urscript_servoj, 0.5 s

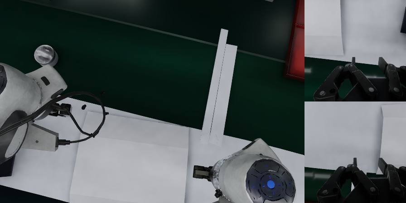R joints 18 -14 2 -159 1 146 11, 361 -176 136, 1 0 -100, -11 99 0, 55. L joints -3 -4 -1 -154 1 152 -14, 415 280 104, 3 1 -100, -13 99 0, 57. Camera 346 -15 898, 20 5 -98, 24 -97 0
servoj([0.3084, -0.2410, 0.0316, -2.7717, 0.0174, 2.5438, 0.1977]) # right
rq_move(98) # right
servoj([-0.0516, -0.0676, -0.0149, -2.6954, 0.0259, 2.6598, -0.2377]) # left
rq_move(90) # left

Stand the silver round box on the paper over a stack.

servoj([0.2583, -0.3299, -0.0381, -2.7590, -0.0114, 2.4335, 0.0779]) # right
rq_move(59) # right
servoj([0.0200, 0.2113, 0.0332, -2.3843, -0.0015, 2.5999, -0.0894]) # left
rq_move(46) # left
